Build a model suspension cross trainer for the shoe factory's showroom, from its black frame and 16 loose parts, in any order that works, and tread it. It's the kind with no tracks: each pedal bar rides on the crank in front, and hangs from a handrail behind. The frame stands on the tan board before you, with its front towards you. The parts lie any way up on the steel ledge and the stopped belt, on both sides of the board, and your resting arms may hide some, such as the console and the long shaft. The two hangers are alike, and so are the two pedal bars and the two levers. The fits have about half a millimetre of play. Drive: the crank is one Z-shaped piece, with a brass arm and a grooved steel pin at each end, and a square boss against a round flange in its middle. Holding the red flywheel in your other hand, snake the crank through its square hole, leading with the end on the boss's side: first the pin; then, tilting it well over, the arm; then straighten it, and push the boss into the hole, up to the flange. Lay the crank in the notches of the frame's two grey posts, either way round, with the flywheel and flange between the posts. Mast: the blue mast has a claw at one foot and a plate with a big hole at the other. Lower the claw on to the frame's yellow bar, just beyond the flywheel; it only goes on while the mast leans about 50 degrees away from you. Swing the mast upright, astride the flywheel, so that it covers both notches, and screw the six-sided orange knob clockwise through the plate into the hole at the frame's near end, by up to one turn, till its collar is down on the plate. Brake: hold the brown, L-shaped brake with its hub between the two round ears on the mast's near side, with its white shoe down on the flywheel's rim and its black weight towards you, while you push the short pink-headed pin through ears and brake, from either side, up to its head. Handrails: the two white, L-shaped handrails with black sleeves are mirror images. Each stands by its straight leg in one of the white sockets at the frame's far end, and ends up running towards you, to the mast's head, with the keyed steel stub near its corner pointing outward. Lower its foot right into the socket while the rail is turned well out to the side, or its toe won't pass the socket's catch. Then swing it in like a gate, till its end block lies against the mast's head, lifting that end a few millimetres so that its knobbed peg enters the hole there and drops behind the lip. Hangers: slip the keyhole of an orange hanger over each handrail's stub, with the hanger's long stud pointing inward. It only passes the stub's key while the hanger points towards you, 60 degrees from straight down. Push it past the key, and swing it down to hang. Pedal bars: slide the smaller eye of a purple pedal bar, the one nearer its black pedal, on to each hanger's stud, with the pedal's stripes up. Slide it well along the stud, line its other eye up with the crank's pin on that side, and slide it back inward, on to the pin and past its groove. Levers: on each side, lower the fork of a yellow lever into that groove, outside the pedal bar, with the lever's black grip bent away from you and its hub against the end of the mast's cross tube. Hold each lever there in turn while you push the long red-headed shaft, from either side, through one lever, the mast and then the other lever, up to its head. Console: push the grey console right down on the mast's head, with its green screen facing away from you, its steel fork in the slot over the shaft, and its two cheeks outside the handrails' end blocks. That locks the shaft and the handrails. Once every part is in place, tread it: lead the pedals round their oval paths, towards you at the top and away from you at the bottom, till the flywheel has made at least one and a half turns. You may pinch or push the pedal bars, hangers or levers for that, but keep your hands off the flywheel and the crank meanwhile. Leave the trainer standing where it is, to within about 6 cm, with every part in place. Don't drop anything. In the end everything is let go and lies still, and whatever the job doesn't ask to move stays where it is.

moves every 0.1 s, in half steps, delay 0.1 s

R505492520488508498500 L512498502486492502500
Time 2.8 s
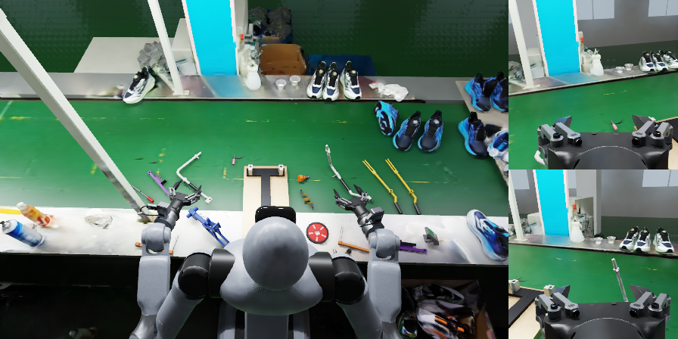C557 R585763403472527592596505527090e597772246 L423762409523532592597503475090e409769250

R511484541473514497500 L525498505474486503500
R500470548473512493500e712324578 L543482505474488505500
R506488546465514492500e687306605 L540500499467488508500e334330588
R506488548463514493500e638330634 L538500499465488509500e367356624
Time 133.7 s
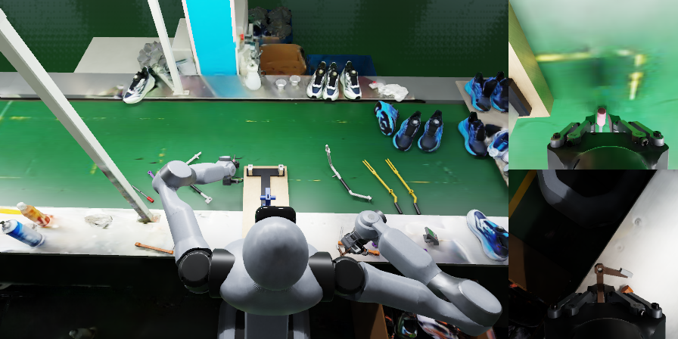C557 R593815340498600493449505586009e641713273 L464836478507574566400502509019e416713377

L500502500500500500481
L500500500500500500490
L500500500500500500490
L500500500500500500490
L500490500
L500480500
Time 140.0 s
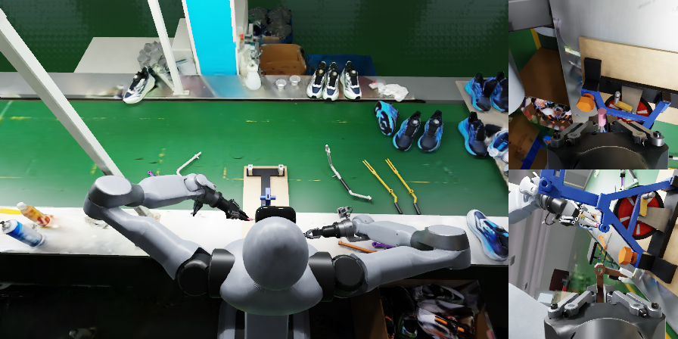C557 R527790354401512492510598519010e642712316 L487796370573566481499528596011e383682342

R457496497487512508491
R440492508483520510491
R447492497485512508491e486500546
R452492500487510508491e483498555
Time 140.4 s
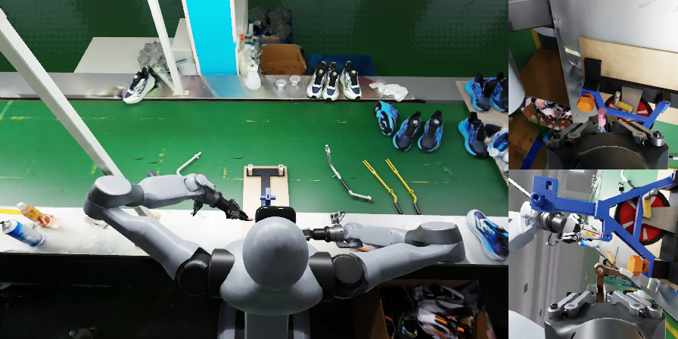C557 R517789356400505503505600508010e640714321 L487796370573566481499528596011e383682342

R448494507487514508491
R450494500487512508491
R463496497489508505491
R475500509495506505491e478500549
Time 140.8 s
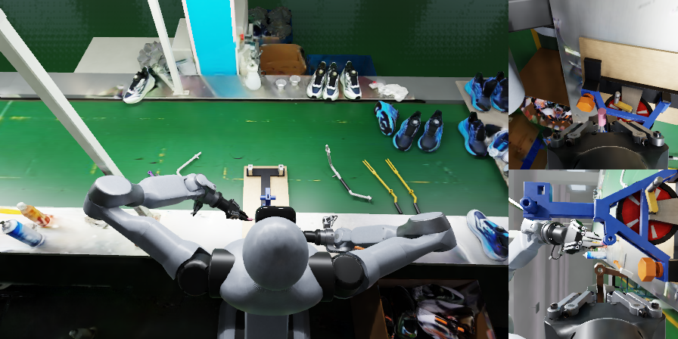C557 R508787358401501512500600498010e637716330 L487796370573566481499528596011e383682342

R484504516496504502491e473494556
R490508515498502500491
R494508517
R494506513498502502491
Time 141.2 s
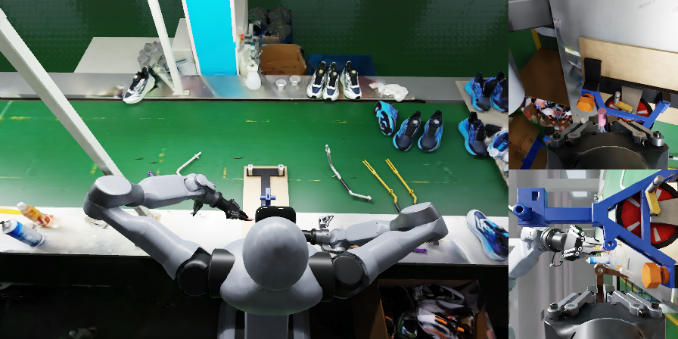C557 R504788360401499515498600495010e633716338 L487796370573566481499528596011e383682342

R494504515e480496533
R494506515498502500491e478492537
R494506513498502500491
R497504508
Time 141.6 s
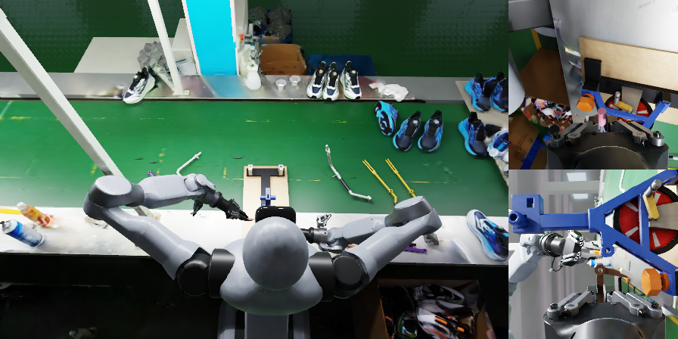C557 R502789363401498516497600494010e630716343 L487796370573566481499528596011e383682342

R501504504
Re493494511
Re493494511
hold
